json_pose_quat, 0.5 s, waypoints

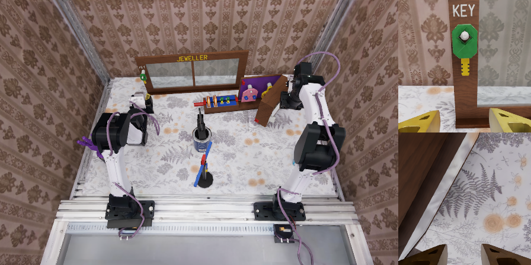R 412 -370 170, 32 -7 -94, -13 -99 3, 23. L 520 299 125, 100 6 5, 6 -100 1, 35. Camera -172 -22 947, 50 4 -86, 2 -100 -4
{"right": {"position": [0.412, -0.370, 0.170], "rotation": [0.023, 0.984, -0.061, 0.166], "gripper": 0.023}, "left": {"position": [0.520, 0.299, 0.125], "rotation": [0.018, -0.690, -0.021, -0.724], "gripper": 0.035}}

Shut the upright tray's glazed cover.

{"right": {"position": [0.427, -0.299, 0.162], "rotation": [-0.007, 0.985, 0.008, 0.170], "gripper": 0.024}, "left": {"rotation": [0.018, -0.689, -0.021, -0.724], "gripper": 0.034}}
